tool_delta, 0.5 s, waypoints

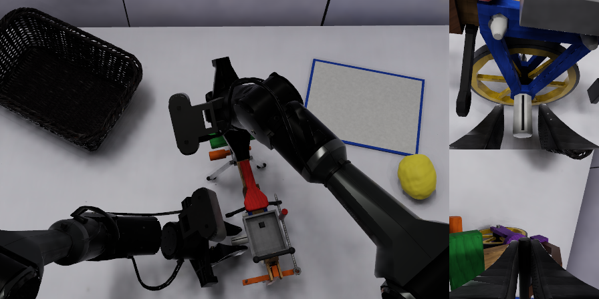R -15 736 390, -32 84 44, -21 -52 83, 9. L 17 881 226, 81 57 15, 25 -10 -96, 27. Camera 931, 0 92 40, 100 0 0

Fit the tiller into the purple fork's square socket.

R500500500500500500491 L501500503500500500473
